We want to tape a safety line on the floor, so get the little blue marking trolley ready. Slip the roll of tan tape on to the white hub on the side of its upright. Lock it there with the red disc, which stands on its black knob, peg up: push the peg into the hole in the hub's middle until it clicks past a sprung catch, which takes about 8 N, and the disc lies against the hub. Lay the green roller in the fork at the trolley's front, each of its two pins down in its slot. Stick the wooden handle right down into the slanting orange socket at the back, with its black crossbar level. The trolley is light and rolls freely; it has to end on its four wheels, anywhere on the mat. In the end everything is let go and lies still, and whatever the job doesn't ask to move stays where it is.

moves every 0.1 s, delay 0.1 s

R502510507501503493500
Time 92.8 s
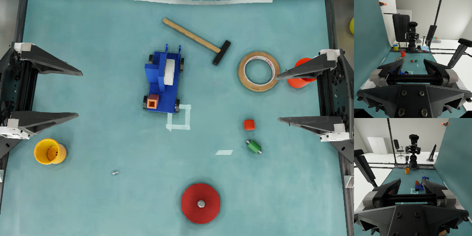C577 R545627290401512500500498600067 L464620287600508496497494400066

R503520514501505485500
R504525518501507480495
R503523519501507480495
R503521517501506480494
R503521517501506479500
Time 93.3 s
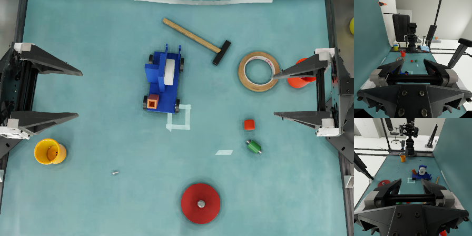C577 R548638295407537506505495600062 L464620287600508496497494400066

R502520516500506479500
R502519516499506479500
R502517515499505479495
R502517515499505479495
R501516514498505480500
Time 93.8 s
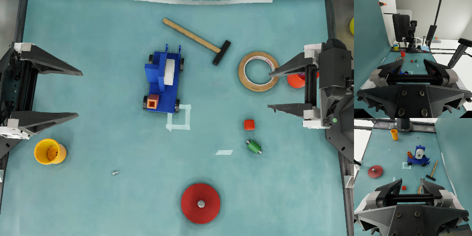C577 R551648300424563512509492599058 L464620287600508496497494400066

R501516514498505480500
R502515514497505480500
R502514514497505479500
R501514513497505480494
R501514513497505480494
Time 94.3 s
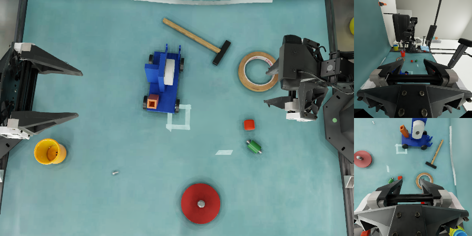C577 R554658305454588513511492599054 L464620287600508496497494400066

R501514513497505480495
R502514513496504479500
R502513513496504480500
R502513513496505480500
R502513513495505480500
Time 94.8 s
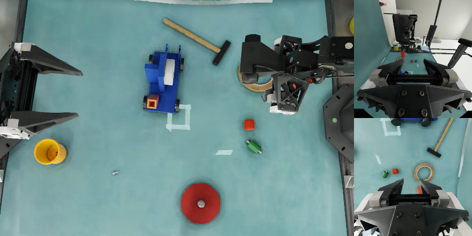C577 R557666308487599509513493599048 L464620287600508496497494400066

R502513513495504480500
R502512512495504482494
R502510510496503484494
R502507509496503487500
R501502506498502493500
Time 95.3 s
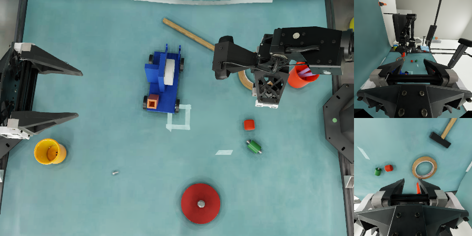C577 R559673312518598501516496599043 L464620287600508496497494400066

R500500506498502495500
R500500506498503494500
R501501506498503493500
R502502506498502493500
R502502505498502493500
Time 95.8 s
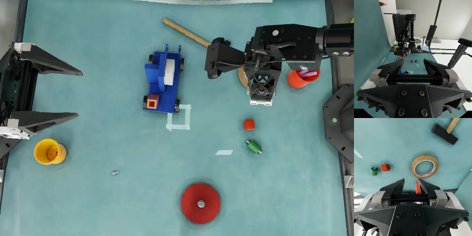C577 R560676313530595497517497599043 L464620287600508496497494400066

R500500506499502496500
R499497505
R498495505
R499495504
R499495504
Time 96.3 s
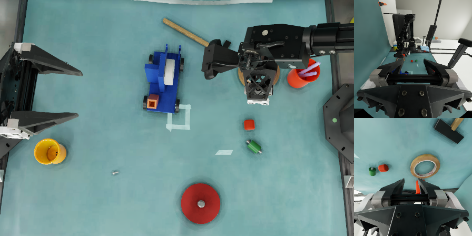C577 R561677313536593495517498598043 L464620287600508496497494400066

R499494504
R499495503
R499496502
R499496501
R499497501
hold
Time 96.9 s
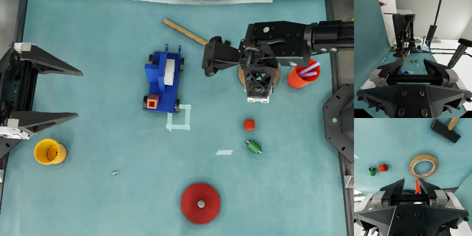C577 R561676314535594495518498598043 L464620287600508496497494400066

hold
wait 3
R499515498
R499530496
R501536495
R503535494499500497500
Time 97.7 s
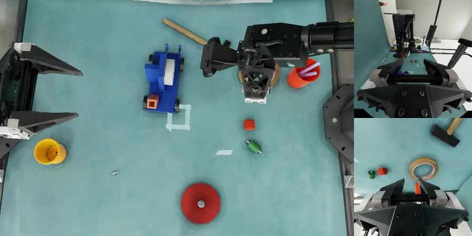C577 R559680315533594496518498598043 L464620287600508496497494400066

R503532495
R505523495499500497500
R505514495
R506508495
R506506495
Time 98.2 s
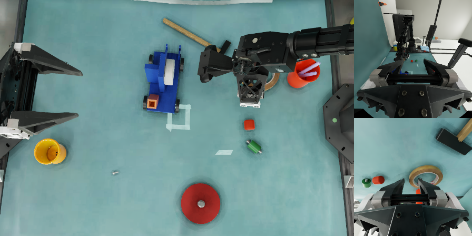C577 R559689315533594496518498598043 L464620287600508496497494400066

R505506495
R506506495
R504504496499499498460
R502503497500499499460
R502501498500500499473
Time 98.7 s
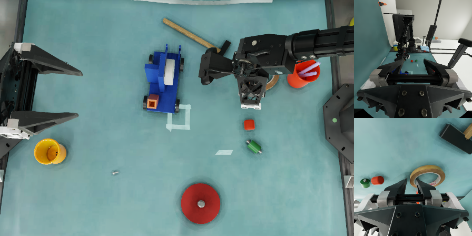C577 R560690314535594495518498598022 L464620287600508496497494400066

R501501499500500500485
R501501499500500500485
R501500499500500500485
R500486498500500502490 L506503494500502505500
R498470498501499505490 L511506488500504509500
R497466498502498506490 L512503488500504509500
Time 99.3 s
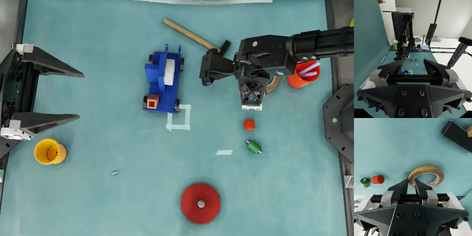C577 R560688313535594495518498598016 L465622286599512495496494400066

R492473499504498511490 L515503487500504510500
R488481499505498517490 L517506487500504513500
R484486499506497521490 L519509484500504515500
R482489499507498523490 L520510484501504516500
R481491498507498523490 L520510484501504516495
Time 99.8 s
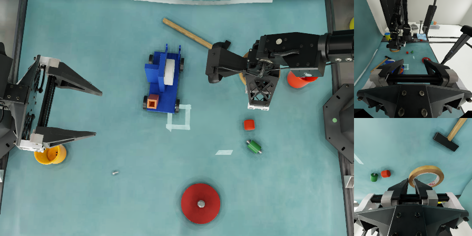C577 R557681312516599501516496599016 L471628279594533488490492401066

R480492498506498523490 L520510485502504516495
R480492498506498523490 L520510484502503516500
R479492499506498523490 L521510484502503516500
R478491498505498523490 L521510483502504516500
R477491498505498524490 L521510483502503516500
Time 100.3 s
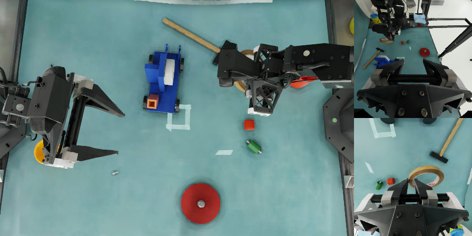C577 R549680310483598509515493599016 L479636272580558485487492401062

R477491498504498524490 L521510483502503515500
R476490498504497524490 L522509482502503515500
R475489498504498524490 L522510482502502516494
R474489496504498524490 L523509481503502515494
R472488495503498524490 L523510481503502515495
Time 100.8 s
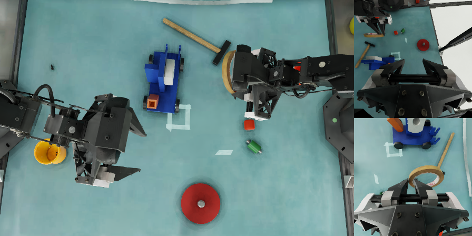C577 R540679309452586513515493599016 L487645265561578485484493401058

R472488496503497524490 L523510481503502515500
R472490496502497524490 L525510480503502515500
R472490495502498524490 L526509479503502515500
R471489494501498523490 L527510478503501515500
R470489495501498523490 L527509477503501514500
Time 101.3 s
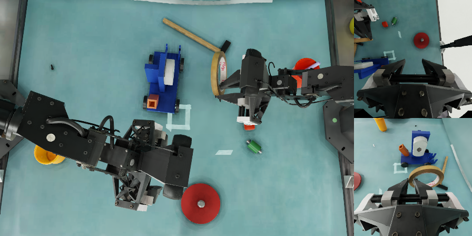C577 R528676307424564513514496599016 L497655256537592489482496402055

R480492497501498516490 L519501484501501508500
R478490497500498516490 L519500484501501507494
R474489496499498518490 L524502482502501508494
R476489496500498516490 L520500484502500507500
R473490496500499512490 L521500482502500507500
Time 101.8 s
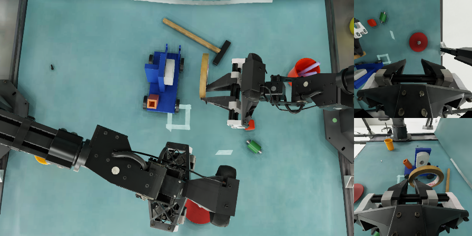C577 R518674305411544511512500599016 L505663248519598494481497402050

R472493497500499508490 L523500481502500506500
R473493498500500506490 L522501482501500506500
R480493499501500504490 L516500486501500505495
R485493500501500503490 L511499490501500504495
R489494501 L508497494501500503500
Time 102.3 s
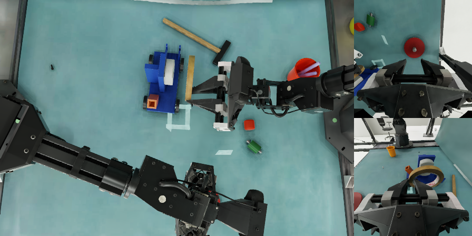C577 R510674303408537510512501599016 L513671241505600498481499402047

R491494501 L507494494
R491494500 L506491495500499500500
R492494500 L505489496
R492494500 L505489496499500500500
R492493500 L505488496499500500500
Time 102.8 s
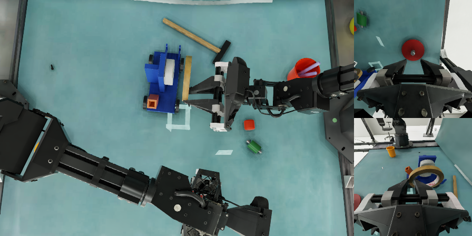C577 R508674303408537511512501599016 L514677239499600501481501402045

R492494500 L506488497
R493494501 L505486496499500499500
R494493501 L504483498
R493493500 L503481498499500497500
R493492500 L503480498499499496500
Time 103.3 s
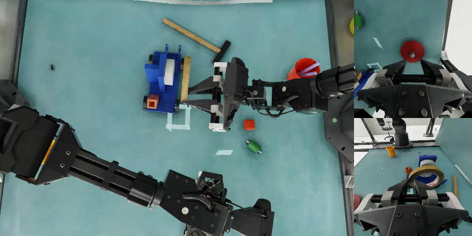C577 R508674303408537511512501599016 L515679239496600502481501402045

R496495501 L503480498499500496500
R497496500 L503480499499500497500
R498497500 L503481499498500497500
R499498500 L503483499498500497500
L502487500
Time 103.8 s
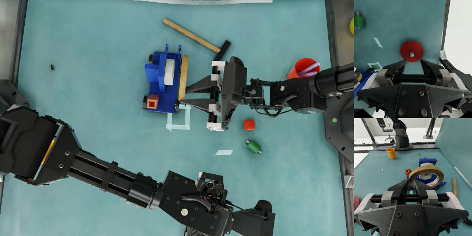C577 R506673303407536511512501599016 L515677238497600501480501402045

L502492501
L501496501
hold
hold
hold
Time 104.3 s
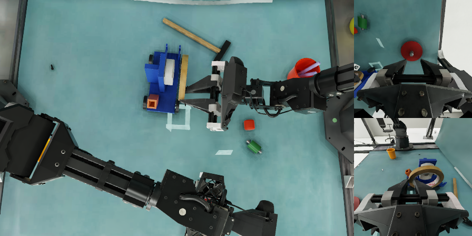C577 R506672303407535511512501599016 L515675238499600500480500402045

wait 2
R499499507500501500490 L501514505
R498498513500502500490 L502524509501499501500
R498497514 L502525510
R497498512 L501526508
R496499507 L499529506
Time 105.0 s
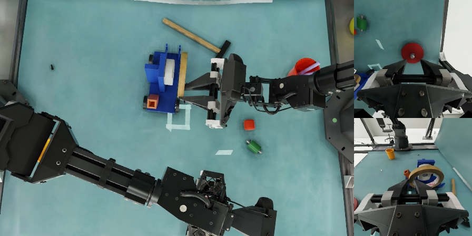C577 R506672305407535511512500599016 L517677238500600500481500402045

R495499504 L497530504
R495500502 L497530504501500503500
R495502501 L497528504502500503500
R496503500 L497527503502500503500
R496502499 L497524504502500503500
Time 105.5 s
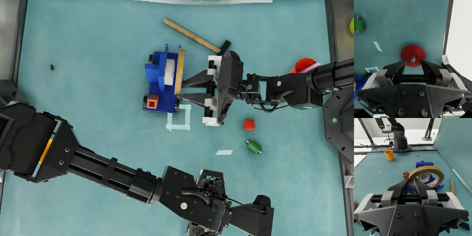C577 R504671306407534512513500599016 L517683239502600499482499402045

R495502499 L496521504501500503500
R494503500 L496519504501500504500
R493503501 L496517503502500504500
R493503501 L496516504502500503500
R496503500 L497514503
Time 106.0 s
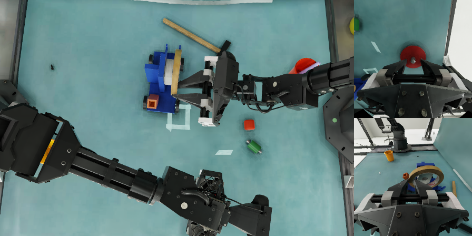C577 R502671306407535512513501599016 L517685239501600499482500402045

R497501500 L498511502
L498509502
L498505502
L499501501500500501460
L500500501500500500460
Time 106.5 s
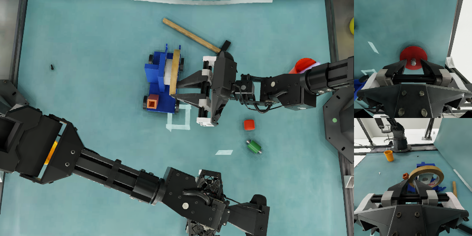C577 R501672306407535512513501599016 L517688240499600501481500402038

L500500501500500500469
L500500500500500500485
L500500500500500500485
L500500500500500500485
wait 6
R497500501 L496486504501500501490
R494499503 L493471507502500502490
R495500503 L492467508503500502490
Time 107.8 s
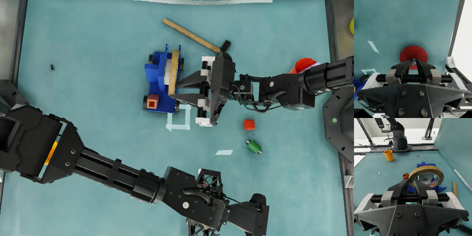C577 R500672306407535512513501599016 L515688241497600502482501402015

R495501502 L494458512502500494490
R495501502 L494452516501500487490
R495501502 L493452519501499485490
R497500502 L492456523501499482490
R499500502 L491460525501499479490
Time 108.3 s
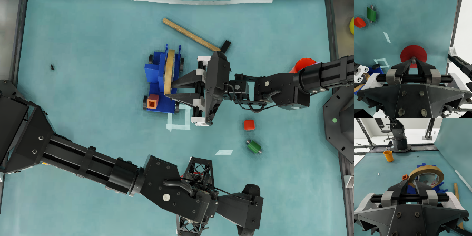C577 R498672307407535512513500599016 L512676246503600505481506402015

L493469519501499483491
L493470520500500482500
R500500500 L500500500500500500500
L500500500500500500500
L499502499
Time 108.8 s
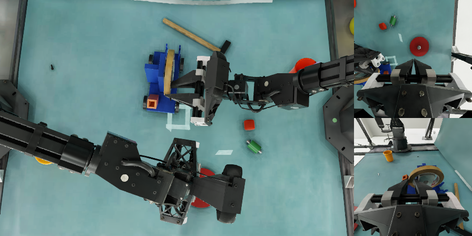C577 R498672307407535512513500599016 L509666255524597506483510402000

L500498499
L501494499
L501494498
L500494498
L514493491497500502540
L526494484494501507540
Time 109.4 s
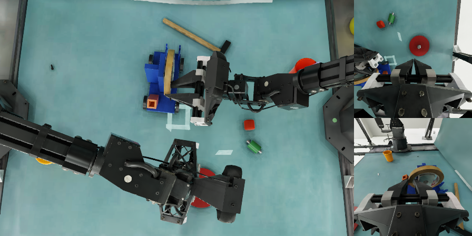C577 R498672307407535512513501599016 L509668255522597507483511402000

L524499486494501507534
L516517491496500513514
L511530493498500517500
L506528494499501515500
L504525497499501508500
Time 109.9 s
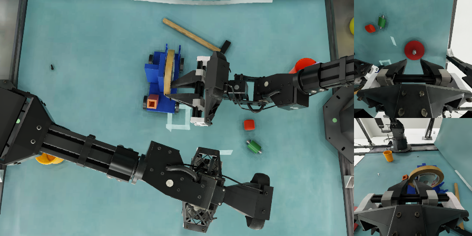C577 R498672307407535512513501599016 L516672249505600501481502402043

L504522498
L504523499
L504521500
L501516501
L500516501
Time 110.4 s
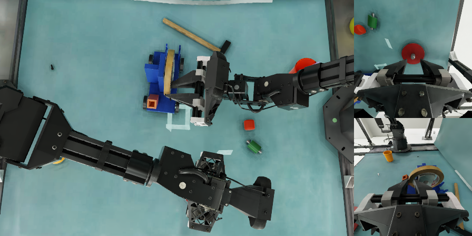C577 R498672307407535512513501599016 L517679248502600500480501402043

L500515502
L499516501
L499516501
L499516501
L499516501
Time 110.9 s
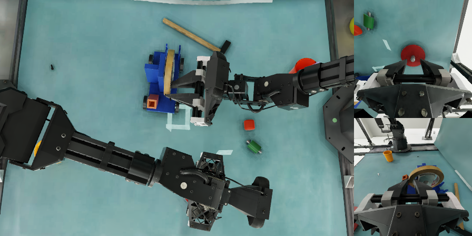C577 R498672307407535512513501599016 L517683248502600500480501402043

L500513501
L499511501
L499508501
L499507501
L499507501
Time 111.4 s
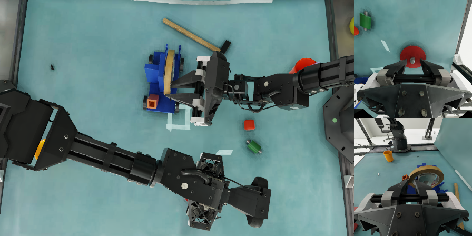C577 R498672307407535512513501599016 L517685248502600500480501402043

L499506501
L499504501
L499502500500500501460
L500501501500500500460
L500501501500500500470
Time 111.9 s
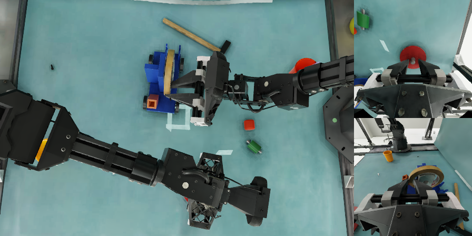C577 R498672307407535512513501599016 L517687248501600500480500402021

L500500500500500500487
L500501500500500500487
L500500500500500500487
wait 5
L500500500500500500514
L500501500500500500513
L500500500500500500510
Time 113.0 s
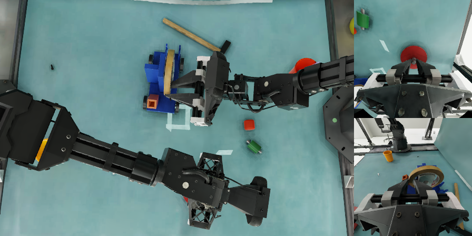C577 R498672307407535512513501599016 L517687248501600500480500402019

hold
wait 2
L499503500
L499505500
L499507500
L499504500
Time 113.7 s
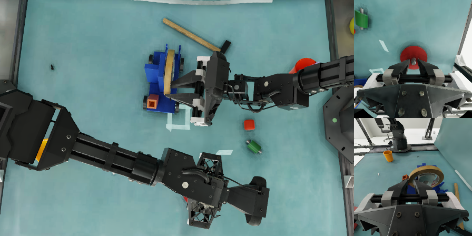C577 R498672307407535512513501599016 L517688248501600500480500402025

hold
hold
hold
L500500500500500500475
L500499499500500500475
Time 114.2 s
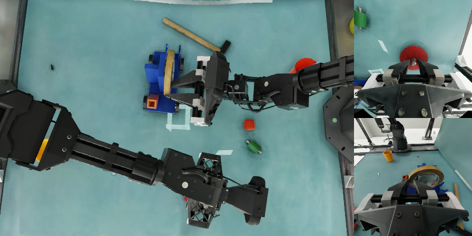C577 R498672307407535512513501599016 L517689248501600500480500402020

L500499499500500500485
L500499499500500500485
L500500500500500500486
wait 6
R500500500500500500514 L494486502502500501490
R500500500500500500509 L488472504504500502490
R500500501500500500506 L488468504504500502490
L486462508504499495490
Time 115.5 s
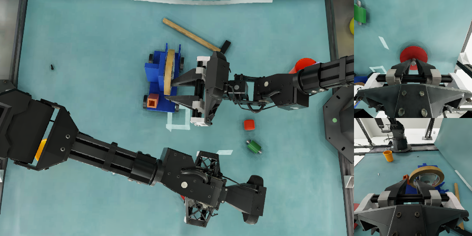C577 R498672306407535512513501599025 L514686250497600503480503402015

L481461512506499489490
L479462513506499486490
L478465514505500483490
L475469517505501481490
L480475514504501484490
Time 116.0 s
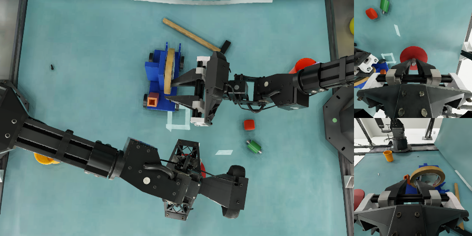C577 R498672306407535512513500599025 L507676256509599511483512402015

R504501500 L480476515502502483490
R507502499 L477476517501502481490
R507501499 L482480514501502484490
R508500499500500499500 L482480515499502483490
R510499499 L480481520498503480490
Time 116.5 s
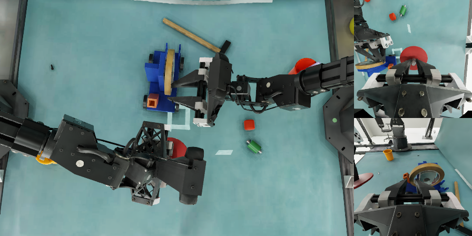C577 R500674306407536512513500599025 L497666265535593513486519403015

R508497500 L486484515498502484490
R512496500 L487485519498502484490
R517496500 L484485524497502482490
R521491504 L483481529496502478490
R522485507501500502500 L483482532496502478490
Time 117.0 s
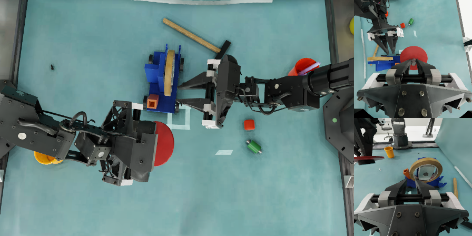C577 R505674305408537511512500599025 L490658273559580507487518402015

R513473515501500503500 L486484532495501478490
R506466519 L488486533494500479490
R502474516 L492492522496501486490
R499471515 L494493523497501486490
R495466515501499501500 L495491527496502483490
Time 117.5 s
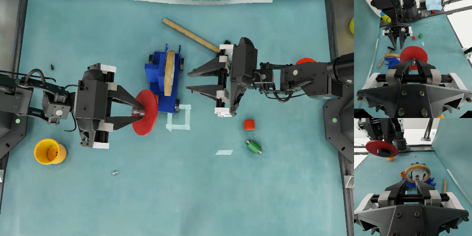C577 R510665310407536511511500599025 L486650287581559501492514401015

R495471513 L496494523497500487490
R496469512502500502516 L499493525496500486490
R496462509501500501516 L501492526495502483490
R496468507501500502509 L501495522496501487490
R498467507501501501528 L502497523495502487490
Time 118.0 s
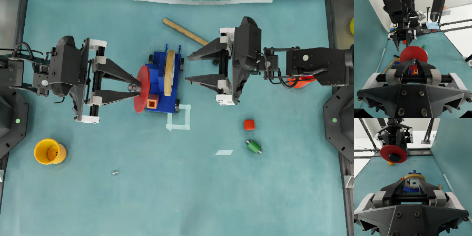C577 R509653314407536509510499600040 L486644299593537498494510401015

R500463506498503501527 L505497522493505484490
R499468506499503501515 L506495531492505482490
R498480505 L505495532493504483490
R498491505 L505496525494503486490
R498493503 L512496515496503490490
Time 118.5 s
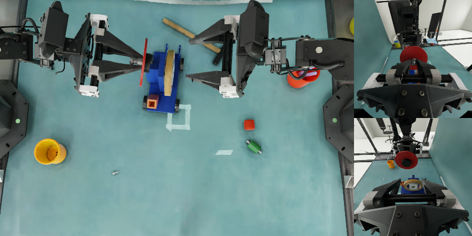C577 R509644315407537510511500599066 L487640310599513491490503401015

R497493504 L517498509497502494490
R497492504 L517501505498501496490
R498494503 L515501504498501497490
R499496503 L514500502498501497490
L513500501499501498490
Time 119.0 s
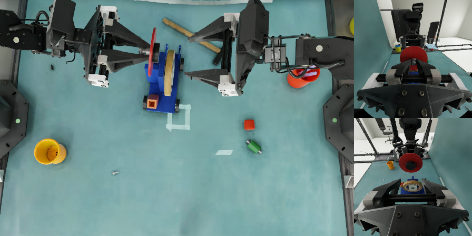C577 R509643315407536511512500599066 L492639314599504489489501401015

L512500501499501498490
L512500502499501498490
L512501501498502498490
L509501501
L506501499
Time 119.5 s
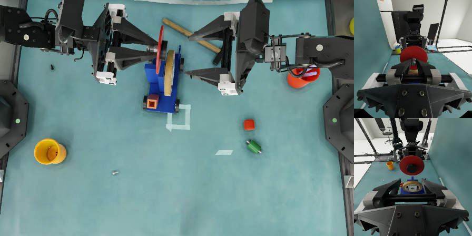C577 R508642316407535511512500599066 L495638315599502488488500401015

L504501499
L504501498
L504502498
L504501498
L503501499
hold
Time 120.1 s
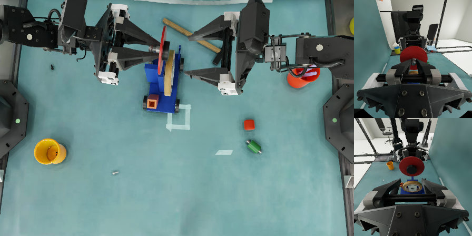C577 R508642316407535511512500599066 L496639315599502487487500401015

hold
hold
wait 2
R489497499500501502500 L500499501
R477492499499502503500
R474496497
